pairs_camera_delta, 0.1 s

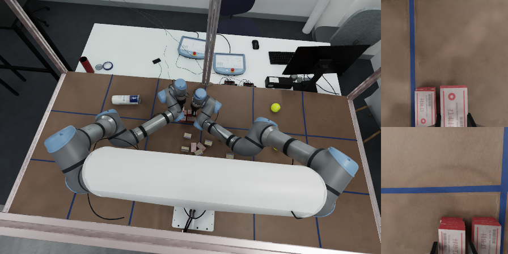R 18 -116 1738, -15 33 93, -11 93 -35, 47. L -68 -139 1713, -1 44 90, 12 -89 43, 38. Camera 1573, 1 -43 -90

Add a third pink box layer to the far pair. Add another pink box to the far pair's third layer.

R: position x=+9 y=-6 z=-25 rotation rx=-0.1 ry=+0.1 rz=-0.1 grip=+7 | L: position x=+7 y=+2 z=+2 grip=-38
